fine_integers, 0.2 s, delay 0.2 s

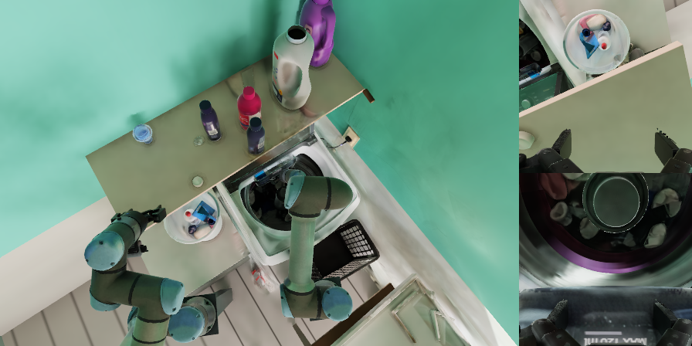R 652 -185 170, 38 18 -91, -43 90 0, 88. L 381 336 809, 50 1 -87, 0 100 1, 88. Camera 146 -8 1750, 32 -4 -95, -12 -99 0
65171,-18525,17008,-5958,26443,1351,8760,38090,33571,80940,109,26185,155,8760

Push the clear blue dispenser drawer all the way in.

66191,-17972,17039,-5941,26435,1352,8760,38091,33571,80941,109,26185,155,8760
